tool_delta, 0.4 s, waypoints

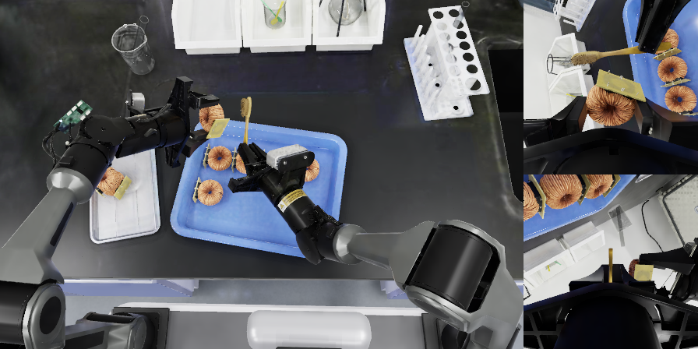R -71 712 328, -56 16 81, -75 -51 -41, 4. L -143 662 374, 58 62 52, -27 75 -60, 53. Camera 856, -6 93 36, 100 7 0

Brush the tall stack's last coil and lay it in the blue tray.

R500500500500500500496 L508467496511500491459
